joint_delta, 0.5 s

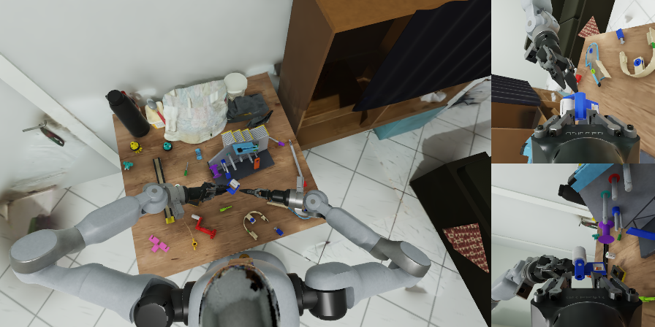R joints -51 26 -18 114 117 -28 -18, 368 -21 199, 27 95 -13, 20 -19 -96, 31. L joints 135 21 -66 -119 6 -22 0, 380 42 195, 18 -87 -46, -37 37 -85, 19. Camera 78 -21 1264, 36 -2 -93, -8 -100 -1

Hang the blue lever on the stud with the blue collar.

R543519452499507520518500 L500500500500500500500481
